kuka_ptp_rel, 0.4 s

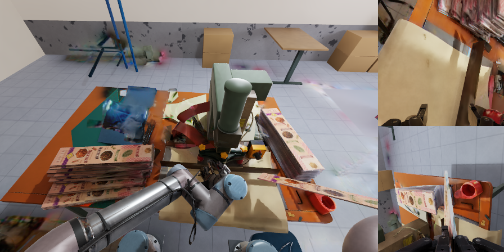R joints -174 -99 -81 -106 135 -182, 106 -736 385, 69 26 -68, -71 6 -70, 5. L joints -133 -77 -129 -57 121 30, 281 -17 193, 43 30 -85, 83 25 50, 60. Camera -66 24 954, 69 4 -72, 6 -100 0

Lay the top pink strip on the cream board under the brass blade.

R: PTP_REL {A1 7.89, A2 2.69, A3 -12.77, A4 3.16, A5 -1.02, A6 -0.82}
R: GRIP(0.0)
L: PTP_REL {A1 -9.17, A2 2.25, A3 -6.48, A4 12.61, A5 3.96, A6 3.81}
L: GRIP(60.1)
